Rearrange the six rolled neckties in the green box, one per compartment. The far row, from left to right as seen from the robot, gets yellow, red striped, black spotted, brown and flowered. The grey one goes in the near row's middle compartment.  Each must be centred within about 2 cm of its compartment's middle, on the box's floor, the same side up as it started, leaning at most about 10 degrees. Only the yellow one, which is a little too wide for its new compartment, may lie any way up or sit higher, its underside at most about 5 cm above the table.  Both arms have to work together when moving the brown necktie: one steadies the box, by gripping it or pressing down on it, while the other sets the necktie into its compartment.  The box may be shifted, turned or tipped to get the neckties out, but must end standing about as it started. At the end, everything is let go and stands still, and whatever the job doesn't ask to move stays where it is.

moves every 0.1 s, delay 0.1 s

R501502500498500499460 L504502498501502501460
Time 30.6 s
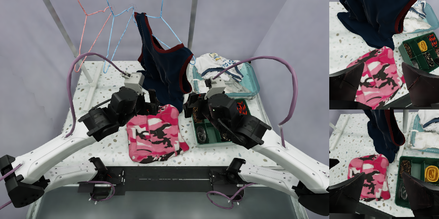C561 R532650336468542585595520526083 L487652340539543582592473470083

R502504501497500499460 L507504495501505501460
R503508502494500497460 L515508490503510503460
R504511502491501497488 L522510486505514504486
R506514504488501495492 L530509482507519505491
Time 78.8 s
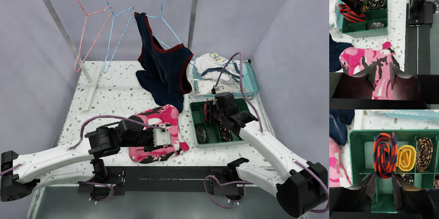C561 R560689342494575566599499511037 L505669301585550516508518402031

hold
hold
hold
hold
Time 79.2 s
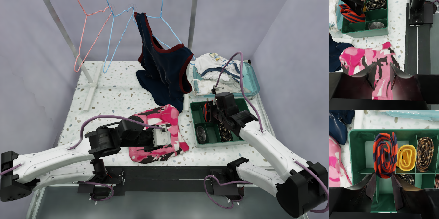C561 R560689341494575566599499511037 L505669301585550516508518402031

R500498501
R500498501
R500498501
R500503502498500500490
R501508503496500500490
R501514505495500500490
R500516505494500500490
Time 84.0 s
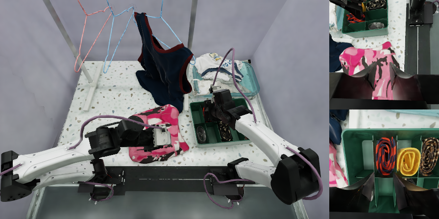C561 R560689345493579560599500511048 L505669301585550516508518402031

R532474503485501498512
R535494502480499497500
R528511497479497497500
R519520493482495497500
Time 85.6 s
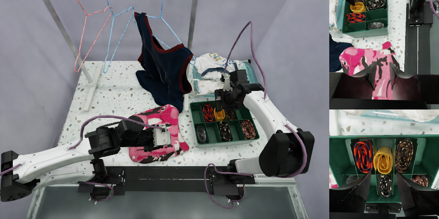C561 R575688350497591540599499511059 L505669301585550516508518402031

R502511497
R502511497
R501511497
R501511497
R501511497
R501511496
R501511496
R501510497
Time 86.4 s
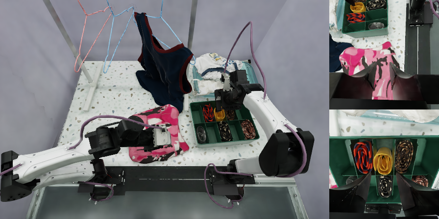C561 R575689349497592540599499511059 L505669301585550516508518402031

R501507498
R501507499
R501506498
R501506498
R501506498
R501506498
R501506498
R501506498
R501504499
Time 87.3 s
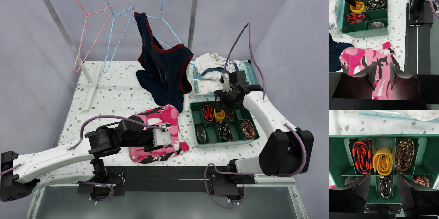C561 R575690349497592539599499511059 L505669301585550516508518402031

R501502500
hold
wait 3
R500506500
R499512500
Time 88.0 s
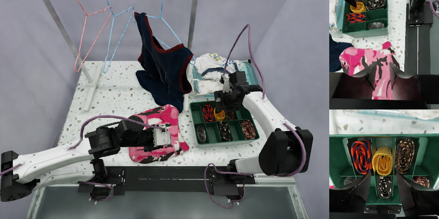C561 R575691349497592539599499511059 L505669301585549516508518402031

R499516501
R499515502
R499511504
R499508505
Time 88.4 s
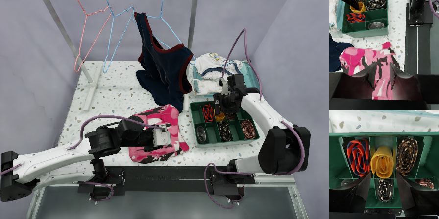C561 R575696349497593538599499511059 L505669301585549516508518402031

R499508505
R499506504
R499507503
R499507503
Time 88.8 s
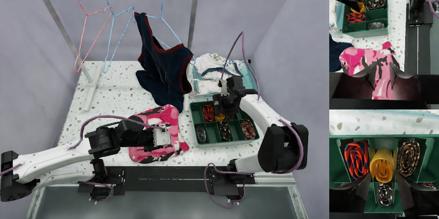C561 R575698349497592538599499511059 L505669301585549516508518402031

R499505503
R499503502
R499501502
R499501502
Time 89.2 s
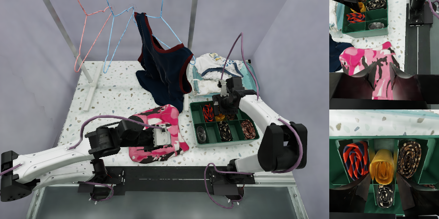C561 R575699350497592539599499511059 L505669301585549516508518402031

R499501502
R499501502
R499501502
R499501502
R499501502
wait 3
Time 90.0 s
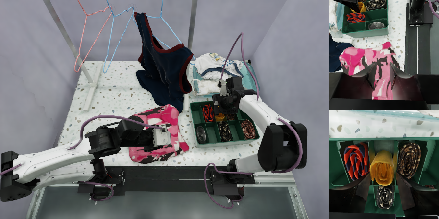C561 R575699350497592540599499511059 L505669301585549516508518402031

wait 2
R500500500499501501460
R500499501499501500460
R501499500499501500460
R500499500499500500460
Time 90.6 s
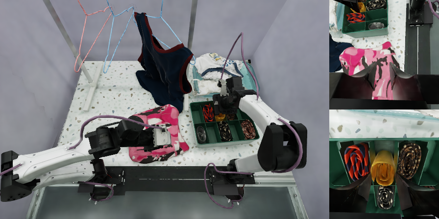C561 R575699350496592540599499511054 L505669301585549516508518402031

R501499500499500500460
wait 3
R499482505501500500490
R499466510503500500490
R499459508503500500490
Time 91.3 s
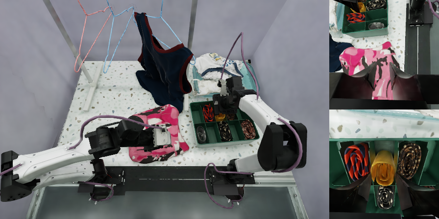C561 R575698351496592539599499511054 L505669301585549516508518402031

R500456505503500500490
R501458497
R502458491
R501449491
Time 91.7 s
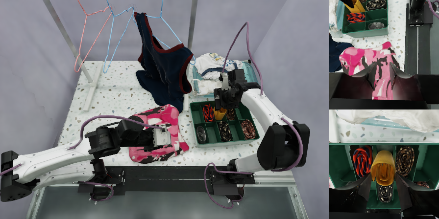C561 R574688353496592539599500511054 L505669301585549516508518402031

R501442490
R498438491501502499490
R495439489500504498490
R481453489500506498490
